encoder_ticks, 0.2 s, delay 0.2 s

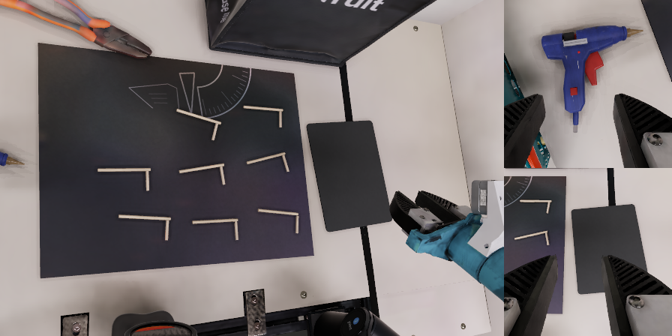R joints -41 42 -44 27 68 -44, 204 -323 205, 63 1 -78, 1 -100 -1, 39. L joints 14 70 -39 -17 49 48, 245 302 82, 32 -15 -94, -40 -92 1, 63. Camera 153 195 720, 17 -44 -88, -9 -90 43
1577,2528,1546,2358,2818,1551,39,2206,2847,1601,1849,2604,2598,63

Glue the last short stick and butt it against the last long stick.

1577,2528,1546,2358,2816,1551,40,2210,2780,1531,1869,2728,2553,64
